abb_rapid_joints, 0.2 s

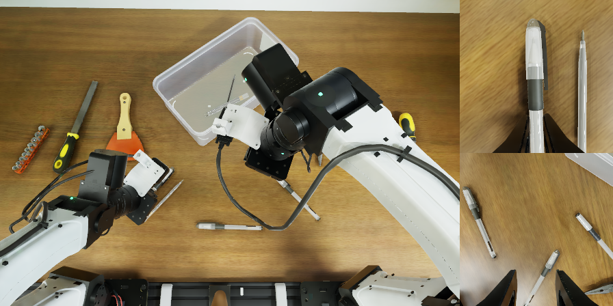R joints 34 87 79 -70 -8 -35, 242 -58 199, 9 23 -97, 94 -35 0, 29. L joints -12 73 16 -8 11 23, 221 171 15, 38 -28 -88, -60 -80 -1, 11. Camera 39 -1 747, 36 -1 -93, 1 -100 1
T_ROB_R: MoveAbsJ [33.5,86.8,79.0,-70.2,-7.8,-35.0], vmax, fine, tool0;
T_ROB_R: g_MoveTo 29.2;
T_ROB_L: MoveAbsJ [-12.4,72.8,16.4,-8.2,10.7,22.8], vmax, fine, tool0;
T_ROB_L: g_MoveTo 10.5;

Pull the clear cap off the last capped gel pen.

T_ROB_R: MoveAbsJ [34.4,88.3,81.1,-71.1,-9.2,-33.2], vmax, fine, tool0;
T_ROB_R: g_MoveTo 30.4;
T_ROB_L: MoveAbsJ [-12.4,71.4,17.2,-10.1,10.6,22.7], vmax, fine, tool0;
T_ROB_L: g_MoveTo 0.0;
